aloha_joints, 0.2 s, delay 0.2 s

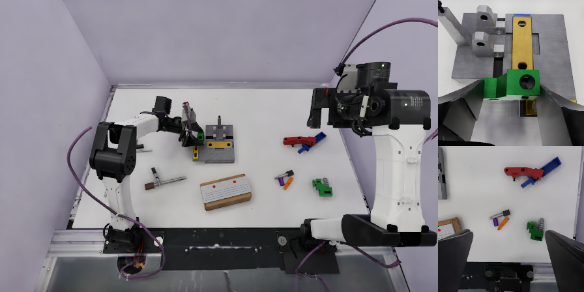R joints -1 80 111 -82 0 -3, 277 -307 343, 63 -1 -78, 0 -100 1, 90. L joints -12 121 79 -20 68 59, 405 82 69, -1 -94 -34, -100 0 2, 65. Camera -109 13 853, 51 -1 -86, -1 -100 1
[-0.201, 2.104, 1.376, -0.346, 1.188, 1.034, 0.72, -0.024, 1.388, 1.934, -1.430, -0.006, -0.051, 0.99]

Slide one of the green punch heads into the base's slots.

[-0.206, 2.101, 1.367, -0.330, 1.181, 1.026, 0.27, -0.024, 1.388, 1.934, -1.430, -0.006, -0.051, 0.99]
